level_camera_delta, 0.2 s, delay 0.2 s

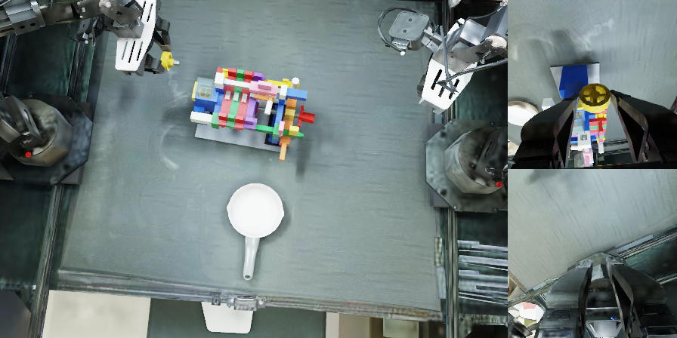R 299 764 324, -11 99 6, 48 1 87, 16. L -173 861 424, 25 97 -2, 19 -3 98, 36. Camera 1031, 0 97 23, 100 0 0

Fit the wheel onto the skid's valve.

R500500500 L517536459497499500464
